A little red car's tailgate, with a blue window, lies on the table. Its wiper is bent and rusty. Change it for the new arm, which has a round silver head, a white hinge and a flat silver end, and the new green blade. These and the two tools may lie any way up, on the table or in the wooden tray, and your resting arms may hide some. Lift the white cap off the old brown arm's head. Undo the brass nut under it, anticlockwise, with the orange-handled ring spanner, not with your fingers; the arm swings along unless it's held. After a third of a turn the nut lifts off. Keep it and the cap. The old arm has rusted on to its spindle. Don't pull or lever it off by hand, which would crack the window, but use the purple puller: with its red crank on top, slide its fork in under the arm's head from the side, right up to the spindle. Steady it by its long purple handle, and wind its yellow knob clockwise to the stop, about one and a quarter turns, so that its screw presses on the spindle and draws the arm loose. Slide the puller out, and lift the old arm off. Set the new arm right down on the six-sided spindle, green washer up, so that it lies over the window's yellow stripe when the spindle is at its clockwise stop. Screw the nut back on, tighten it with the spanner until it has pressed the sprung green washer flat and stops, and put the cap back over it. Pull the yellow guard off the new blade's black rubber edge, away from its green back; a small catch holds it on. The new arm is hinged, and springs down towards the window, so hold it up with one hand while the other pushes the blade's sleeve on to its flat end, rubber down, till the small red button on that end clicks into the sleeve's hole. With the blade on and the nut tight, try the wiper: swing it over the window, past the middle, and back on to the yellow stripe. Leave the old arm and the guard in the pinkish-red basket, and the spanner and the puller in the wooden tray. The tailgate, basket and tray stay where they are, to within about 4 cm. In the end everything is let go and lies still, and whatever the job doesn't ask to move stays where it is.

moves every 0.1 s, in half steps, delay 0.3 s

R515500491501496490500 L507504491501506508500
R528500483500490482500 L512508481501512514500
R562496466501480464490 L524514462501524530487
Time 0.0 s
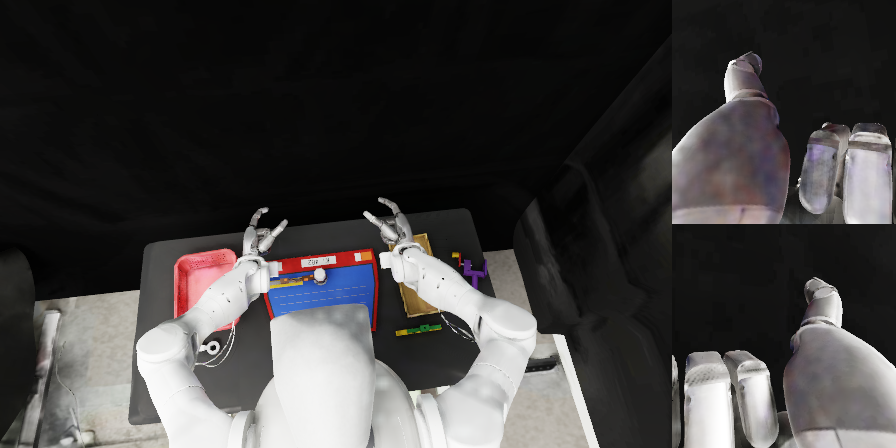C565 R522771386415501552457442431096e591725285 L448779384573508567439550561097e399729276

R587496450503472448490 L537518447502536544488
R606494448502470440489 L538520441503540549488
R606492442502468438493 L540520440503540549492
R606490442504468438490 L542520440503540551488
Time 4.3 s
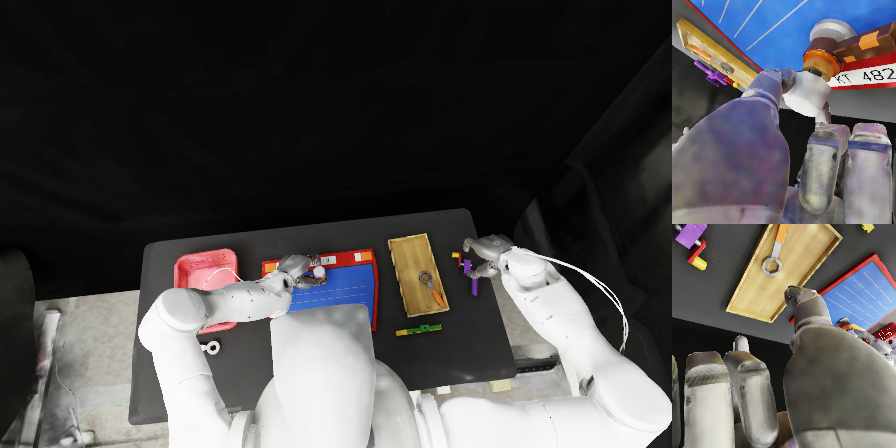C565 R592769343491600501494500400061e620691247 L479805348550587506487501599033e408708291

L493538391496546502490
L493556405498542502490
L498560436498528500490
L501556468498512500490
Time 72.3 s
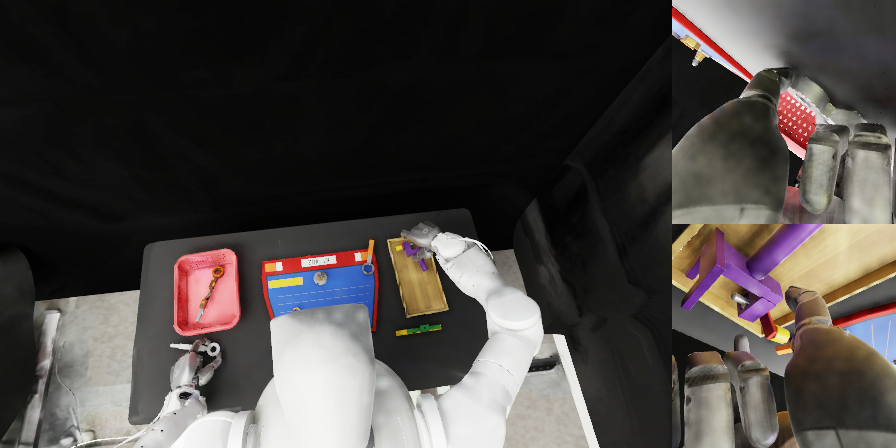C565 R559811373493599510531512406060e592718289 L396822291543574552423501563037e382727204

R498468498498500502500 L497490494
R497454492494510516500 L493474485
R490446483493520527500 L490464479
R489458473488532541500 L490446479
R483474466485538553500 L490428481
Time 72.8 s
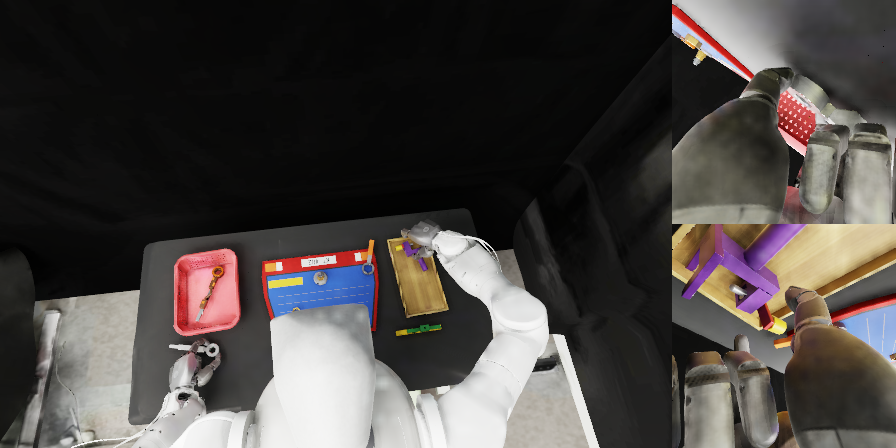C565 R559808373492599509532511406060e593716288 L396821290543574552422501563037e381726204

R482482462483540553500 L493432489494502497490
R479482464479540550500 L500442496489502493490e496436483
R477482466477540550500 L505464509477500486490e508466459
R475482467475542550500 L496480522470496481490
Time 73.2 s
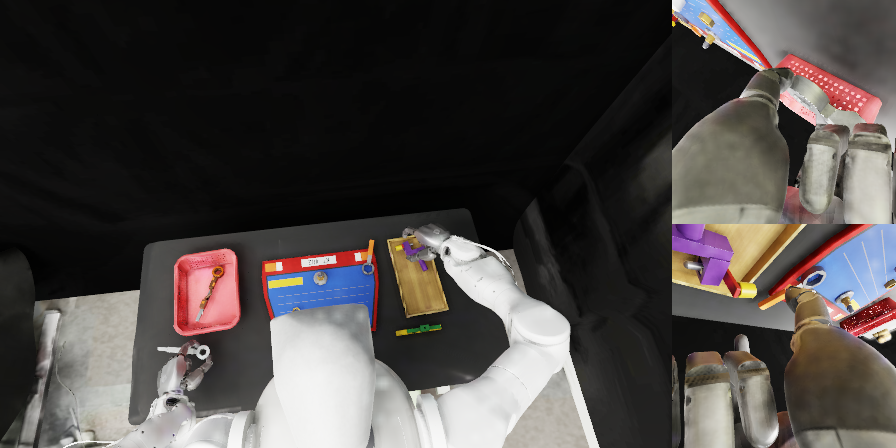C565 R554798366459591506503507400060e602714280 L392807287543574553422501562037e374709208

R475482467473542550500 L504478539470498479490
R475482467471542547500 L508478539470498479490
R473482469467540545500 L512474541472498481490
R473482469466538545500 L516470544472498481490
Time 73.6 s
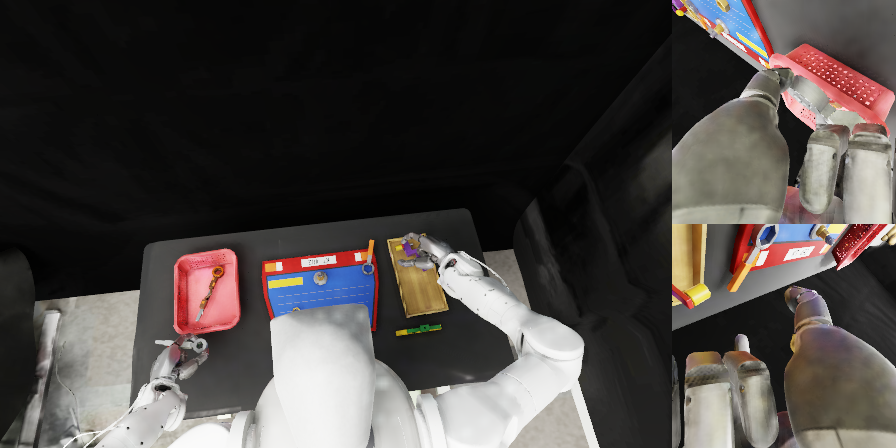C565 R548794360432573508476488404060e606716273 L393799290550576542423517561037e374701205

R471482471466538545500 L522472544472500481490
R471482471464538545500 L526474545472500481490
R470484473462536543500 L530478543474498481490
R470484475460536542500 L534482543476498482490
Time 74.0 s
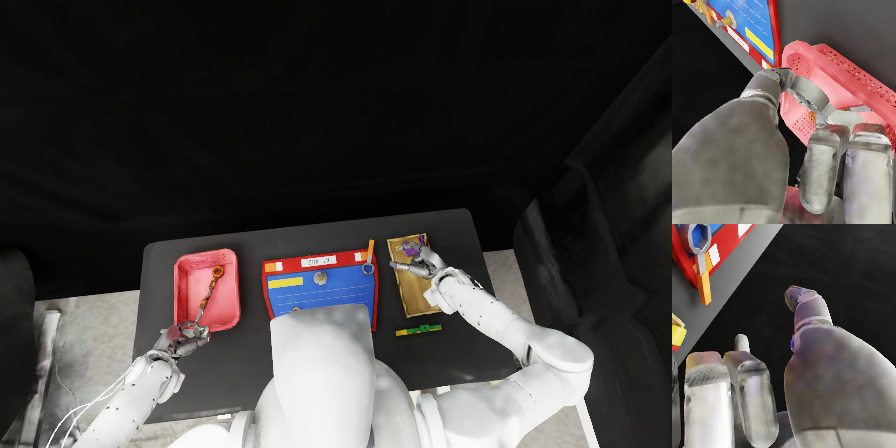C565 R542789354414548518458454421060e610716267 L395794299561575525426542553037e373700207

R468482475458534544500 L540482544476500482490
R468484475456532542500 L542482544476500482490
R466482477454530542500 L548482543476500482490
R464482478454528544500 L552484541478502482490
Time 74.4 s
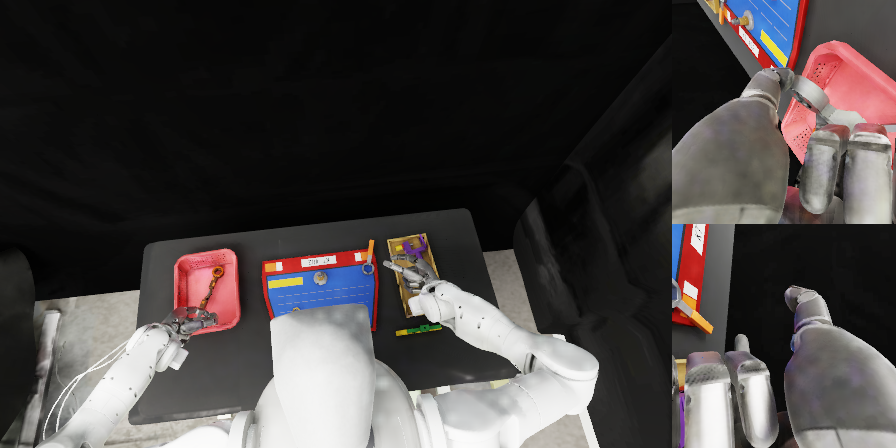C565 R535784348409524533461421452060e611717263 L402789308572569511433563540037e370701218

R464482478454526542500 L558484542480502482490
R464484478454526542500 L564484540480500482490
R462482480452524544500 L569482539482502480490
R462484480452522544500 L573480535482502480490
